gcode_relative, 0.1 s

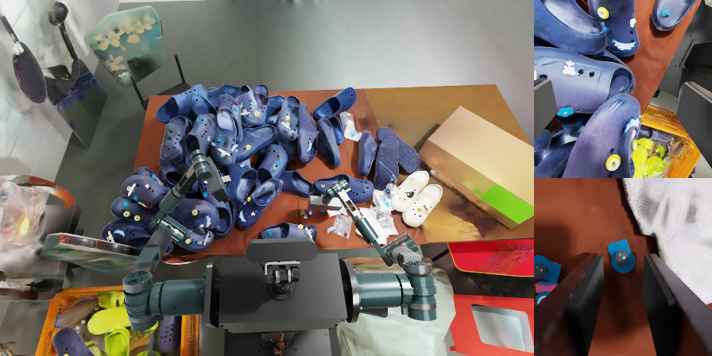R 498 -249 30, 21 -4 -98, -14 -99 1, 23. L 441 206 351, 6 -15 -99, -93 -37 0, 78. Camera -170 33 1459, 52 -1 -86, -3 -100 -1

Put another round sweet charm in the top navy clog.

T1 G91 G1 X0.4 Y-1.0 Z-4.8 A0.0 B0.0 C0.0 S23.3
